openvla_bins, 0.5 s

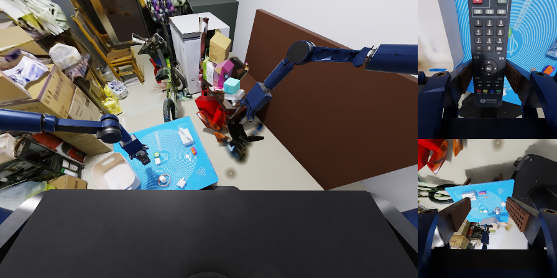R 154 -109 674, -40 51 76, 25 86 -44, 58. L -406 105 816, -1 54 84, 73 -57 37, 47. Base. Camera 947, 1 -54 -84

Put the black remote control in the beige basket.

128 128 128 128 128 128 199 9 190 134 125 136 126 8 128 128 127
